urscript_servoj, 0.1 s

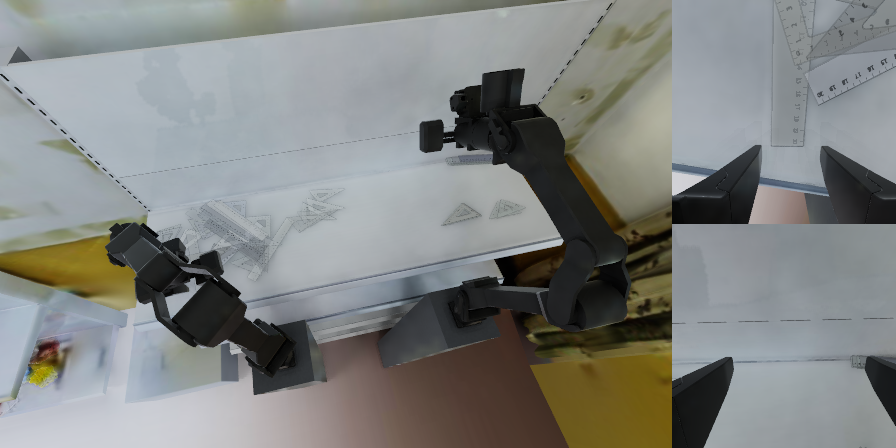R joints 0 71 75 -43 1 1, 362 -239 279, 78 -1 -63, -2 -100 0, 86. L joints 43 95 62 -58 0 33, 198 423 46, -1 -2 -100, 19 -98 2, 37. Camera -85 118 754, 47 -10 -87, -21 -98 0
servoj([-0.0077, 1.2394, 1.3055, -0.7465, 0.0091, 0.0133]) # right
rq_move(1) # right
servoj([0.7579, 1.6551, 1.0742, -1.0159, 0.0076, 0.5694]) # left
rq_move(147) # left

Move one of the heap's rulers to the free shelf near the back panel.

servoj([0.7522, 1.6878, 1.0378, -0.9471, 0.0076, 0.5703]) # left
rq_move(145) # left
